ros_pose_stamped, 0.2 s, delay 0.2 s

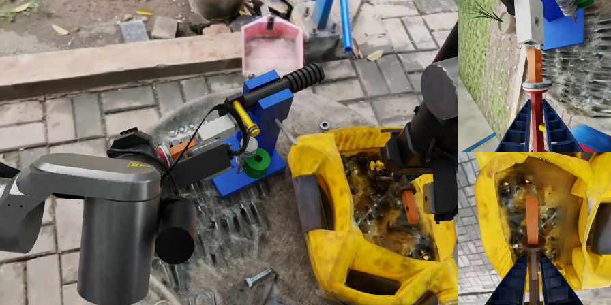R 492 -322 118, 4 -5 -100, -7 100 -5, 16. L 446 80 185, 66 0 -75, -68 -42 -60, 16. Camera 94 1 849, 50 -5 -87, 3 -100 7
right_pose: {position: {x: 0.4918, y: -0.3222, z: 0.1180}, orientation: {x: -0.036, y: 0.999, z: -0.024, w: 0.019}}
right_gripper: {position: 0.0160}
left_pose: {position: {x: 0.4464, y: 0.0797, z: 0.1850}, orientation: {x: -0.787, y: 0.506, z: -0.297, w: 0.190}}
left_gripper: {position: 0.0162}

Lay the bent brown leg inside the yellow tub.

right_pose: {position: {x: 0.4930, y: -0.3206, z: 0.1030}, orientation: {x: -0.038, y: 0.999, z: -0.024, w: 0.021}}
right_gripper: {position: 0.0000}
left_pose: {position: {x: 0.4479, y: 0.0806, z: 0.1848}, orientation: {x: -0.785, y: 0.503, z: -0.303, w: 0.195}}
left_gripper: {position: 0.0001}
